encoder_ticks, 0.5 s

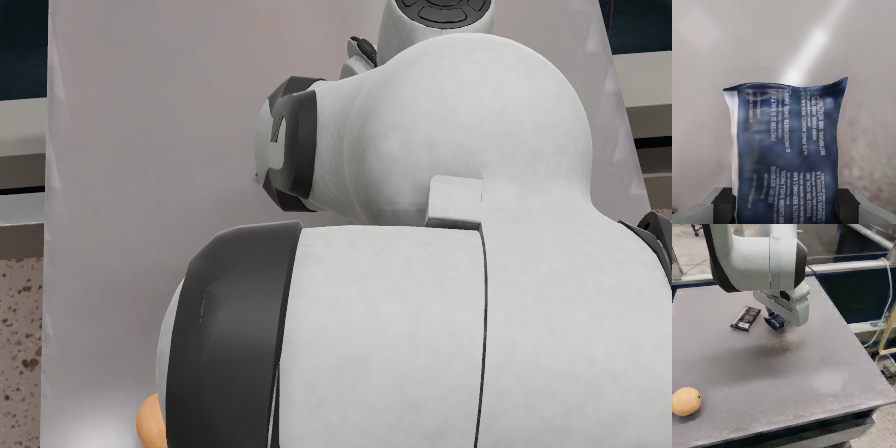R joints -2 37 1 -114 -2 151 93, 599 -7 43, 0 0 -100, -74 -68 1, 49. Camera 156 31 908, 41 4 -91, 9 -100 0
2026,2471,2063,746,2027,3770,3107,49

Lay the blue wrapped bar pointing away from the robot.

2022,2463,2066,741,2025,3770,3095,45
